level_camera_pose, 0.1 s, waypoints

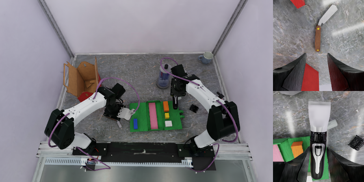R 214 864 465, 3 92 40, 100 0 -10, 33. L -177 886 349, 12 99 -7, -38 -2 -93, 41. Camera 970, -3 87 50, 100 4 0
R553716366503592540600500490033 L456721337512599493462498407041

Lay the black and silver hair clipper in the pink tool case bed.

R537714353503590543600499494000 L456721337512599494463498407041
